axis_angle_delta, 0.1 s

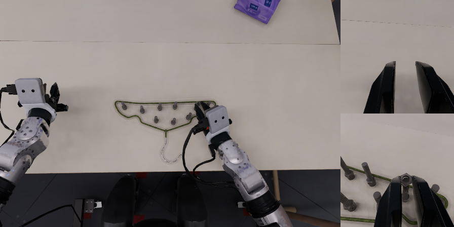R 360 -59 58, 79 50 -36, 53 -85 -1, 13. L 339 334 93, 85 21 -49, 24 -97 0, 22. Camera 151 24 719, 26 -1 -97, 15 -99 5

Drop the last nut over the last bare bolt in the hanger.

right position: 0.2 0.0 -0.4; rotation: -0.60 0.76 -0.24 1.2; gripper: 0.0
left position: 0.0 0.0 0.0; rotation: 0.96 -0.25 -0.10 0.1; gripper: 2.2
